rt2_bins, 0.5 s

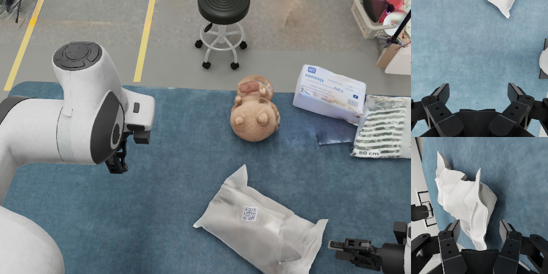R 162 -287 80, 20 80 -56, -25 -52 -82, 57. L 327 246 293, -1 0 -100, -100 -1 1, 85. Camera 16 50 1009, 44 2 -90, 5 -100 0

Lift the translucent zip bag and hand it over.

0 118 135 128 133 122 135 82 128 128 128 128 128 128 0
